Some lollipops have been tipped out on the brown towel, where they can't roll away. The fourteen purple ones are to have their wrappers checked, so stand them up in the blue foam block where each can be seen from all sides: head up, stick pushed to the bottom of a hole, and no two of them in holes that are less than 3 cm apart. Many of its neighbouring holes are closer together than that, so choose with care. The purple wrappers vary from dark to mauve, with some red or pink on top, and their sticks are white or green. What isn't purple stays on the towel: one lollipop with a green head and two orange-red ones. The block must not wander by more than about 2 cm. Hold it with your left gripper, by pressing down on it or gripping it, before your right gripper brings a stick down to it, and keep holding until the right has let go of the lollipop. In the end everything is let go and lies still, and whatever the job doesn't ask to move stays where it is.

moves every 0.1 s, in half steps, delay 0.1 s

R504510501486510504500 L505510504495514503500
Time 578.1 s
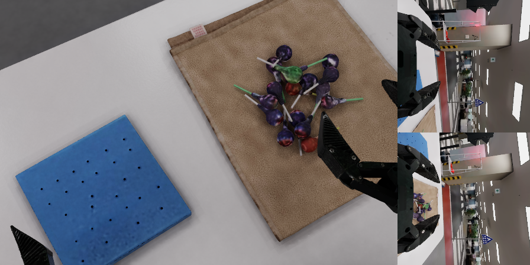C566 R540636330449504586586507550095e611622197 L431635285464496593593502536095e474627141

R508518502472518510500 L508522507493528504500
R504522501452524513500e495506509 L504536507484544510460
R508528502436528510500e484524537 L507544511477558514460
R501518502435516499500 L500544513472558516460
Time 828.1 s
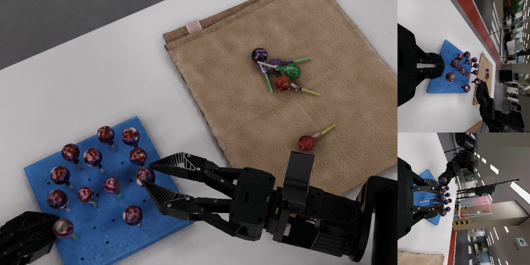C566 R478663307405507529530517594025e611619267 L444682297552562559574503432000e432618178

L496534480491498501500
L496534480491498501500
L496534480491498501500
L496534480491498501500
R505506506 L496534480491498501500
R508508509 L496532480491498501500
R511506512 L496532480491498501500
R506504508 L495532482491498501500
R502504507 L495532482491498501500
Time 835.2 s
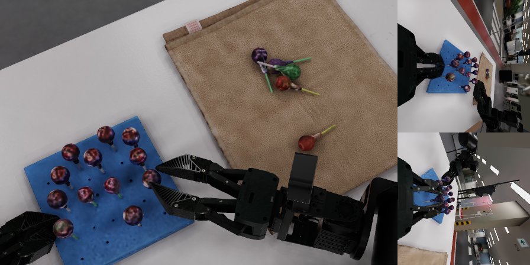C566 R480667308404506529529517594024e609621266 L444682297552562559574503433000e432618178

R506512502 L496534480491498501500
R506512502 L496534480491498501500
R508508500 L496534480491498501500
R513504500 L496534480491498501500
R515506498 L496534480491498501500
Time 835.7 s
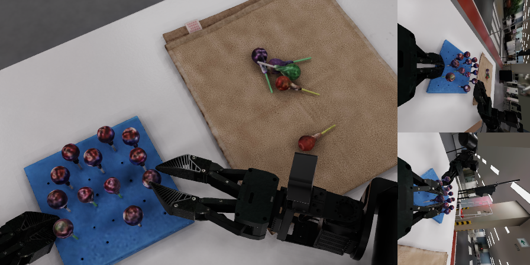C566 R480667308404507529529517594024e610620266 L444682297552562559574503433000e432618178

R517510499 L496534480491498501500
R513516498 L496534480491498501500
R511520497 L496534480491498501500
R511524499 L496534480491498501500
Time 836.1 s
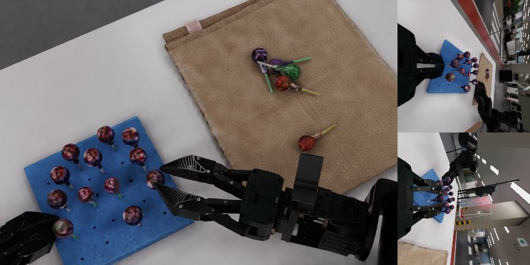C566 R481667308404506529529517594024e611620266 L444682297552562559574503433000e432618178

R511526499 L496534480491498501500
R506522500 L496534480491498501500
R501516502 L496534480491498501500
R501514502 L496534480491498501500
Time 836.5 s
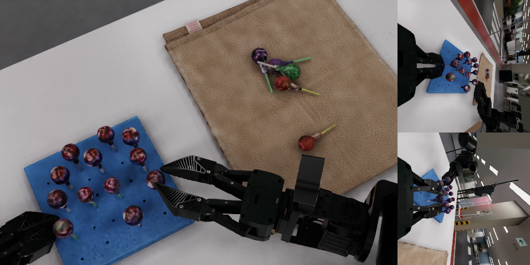C566 R481667308404506529529517594024e610620265 L444682297552562559574503433000e432618178

R503514503 L496534480491498501500
R506514502 L496534480491498501500
R506514502 L496532480491498501500
R506514502 L495532482491498501500
R506514502 L495532482491498501500
R506514502 L496534480491498501500
R506514502 L496534480491498501500
R506514502 L496534480491498501500
R511512499 L496534480491498501500
R517510499 L496534480491498501500
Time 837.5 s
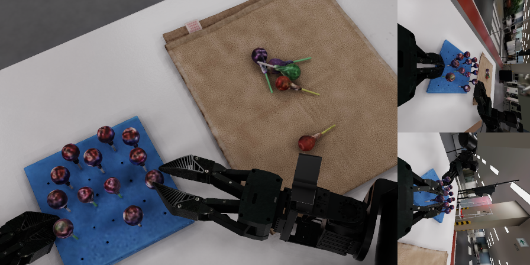C566 R481667308404506529529517594024e610620266 L444682297552562559574503432000e432618178

R520512498 L496534480491498501500
R517514499 L496534480491498501500
R515518498 L496534480491498501500
R513520500 L496534480491498501500
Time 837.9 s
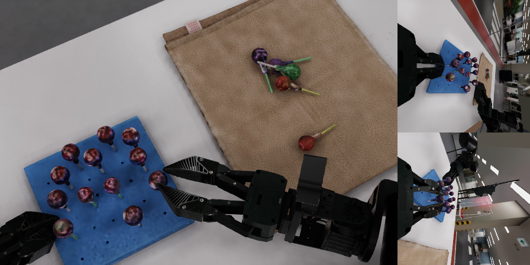C566 R483667308404506529529517594024e611620265 L444682297552562559574503432000e432618178

R511524499 L496534480491498501500
R511528499 L496534480491498501500
R506524500 L496534480491498501500
R503518503 L496534480491498501500
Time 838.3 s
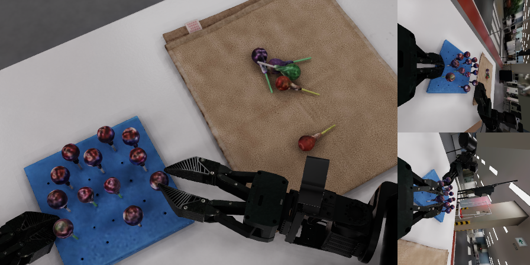C566 R483667308404505529529517594024e611620265 L444682297552562559574503432000e432618178

R503516503 L496534480491498501500
R503516503 L496534480491498501500
R506516502 L496534480491498501500
R506516502 L496534480491498501500
